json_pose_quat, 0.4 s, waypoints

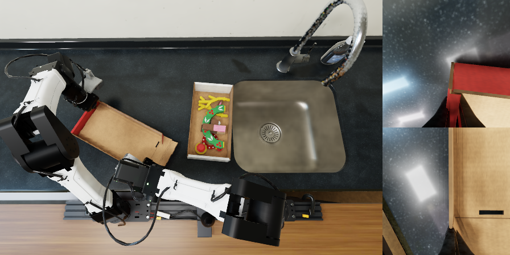R 119 178 38, 10 37 -92, 89 -45 -8, 0. L 384 397 31, 0 2 -100, -47 -88 -2, 8. Camera 90 1 780, 26 1 -96, 0 -100 -1
{"right": {"position": [0.119, 0.178, 0.038], "rotation": [0.133, -0.839, -0.508, -0.142], "gripper": 0.000}, "left": {"position": [0.384, 0.397, 0.031], "rotation": [0.011, -0.970, 0.242, 0.003], "gripper": 0.008}}

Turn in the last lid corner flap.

{"right": {"position": [0.146, 0.180, 0.035], "rotation": [0.128, -0.835, -0.517, -0.141]}, "left": {"rotation": [0.012, -0.970, 0.243, 0.007], "gripper": 0.000}}
